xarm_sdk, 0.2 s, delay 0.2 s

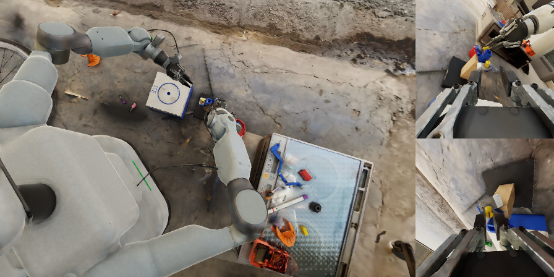R 509 91 163, 24 48 -85, -86 -30 -41, 13. L 455 232 202, 28 -91 -30, -63 -41 66, 32. Camera 319 -126 1253, 6 9 -99, 83 -56 0
right.set_servo_cartesian([509.4, 91.1, 163.1, -154.2, 20.1, -61.6])
right.set_gripper_position(106)
left.set_servo_cartesian([455.2, 232.3, 201.6, 114.6, -43.5, -0.7])
left.set_gripper_position(267)

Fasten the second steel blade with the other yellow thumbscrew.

right.set_servo_cartesian([510.7, 92.4, 159.7, -155.7, 24.3, -72.0])
right.set_gripper_position(0)
left.set_servo_cartesian([455.2, 232.3, 201.6, 114.7, -43.6, -0.8])
left.set_gripper_position(258)
